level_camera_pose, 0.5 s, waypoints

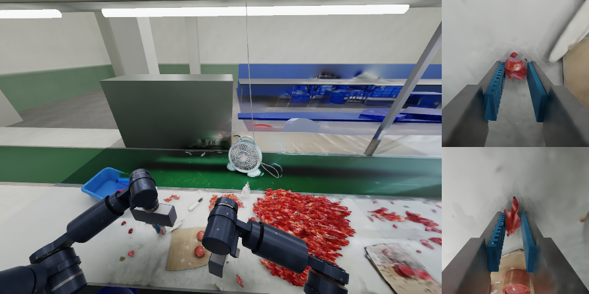R 7 648 253, -2 100 1, -33 1 -95, 15. L -258 648 356, 1 100 -1, 98 -1 -19, 21. Base. Camera 669, 0 53 85, 100 0 0
R502662313498600501467501405015 L436662339501600499598499481021 B500500500

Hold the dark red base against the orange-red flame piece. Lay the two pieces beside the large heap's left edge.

R501657314486599507531511405012 L442652337518598492582481445017
